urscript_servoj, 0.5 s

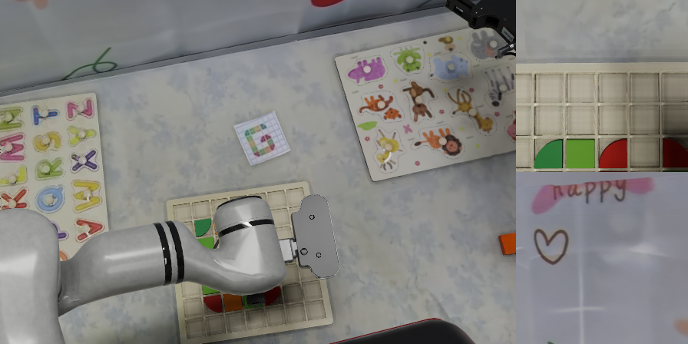R joints 10 115 -55 -86 -109 -50 122, 519 -332 239, 94 24 -24, 24 -97 -2, 64. L joints -74 -102 153 87 110 72 -175, 240 38 38, 0 -1 -100, -99 10 0, 31. Camera 127 58 976, 27 -7 -96, -24 -97 0
servoj([0.1719, 2.0123, -0.9657, -1.5070, -1.9035, -0.8798, 2.1225]) # right
rq_move(0) # right
servoj([-1.2925, -1.7838, 2.6759, 1.5108, 1.9175, 1.2587, -3.0553]) # left
rq_move(132) # left

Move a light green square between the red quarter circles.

servoj([-1.2709, -1.7965, 2.7194, 1.6153, 1.9887, 1.2717, -3.1786]) # left
rq_move(136) # left
